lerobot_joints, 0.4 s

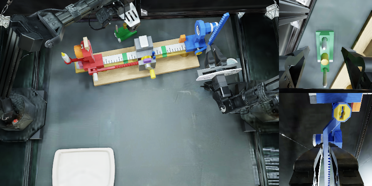R joints 7 11 65 -92 91 -12, 192 -248 162, 99 16 0, -16 99 1, 9. L joints 40 44 -35 0 79 -170, 353 41 68, 1 -1 -100, -88 -47 0, 62. Camera -171 13 885, 27 -1 -96, -3 -100 0
{"right_j1.pos": 7.0, "right_j2.pos": 10.6, "right_j3.pos": 65.4, "right_j4.pos": -91.6, "right_j5.pos": 90.9, "right_j6.pos": -11.8, "right_grip.pos": 13, "left_j1.pos": 40.5, "left_j2.pos": 43.7, "left_j3.pos": -34.7, "left_j4.pos": 0.3, "left_j5.pos": 78.7, "left_j6.pos": -169.7, "left_grip.pos": 96}

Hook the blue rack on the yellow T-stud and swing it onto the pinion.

{"right_j1.pos": 2.9, "right_j2.pos": 10.8, "right_j3.pos": 65.6, "right_j4.pos": -95.6, "right_j5.pos": 90.1, "right_j6.pos": -12.4, "right_grip.pos": 0, "left_j1.pos": 40.5, "left_j2.pos": 43.7, "left_j3.pos": -34.7, "left_j4.pos": 0.3, "left_j5.pos": 78.7, "left_j6.pos": -169.7, "left_grip.pos": 97}
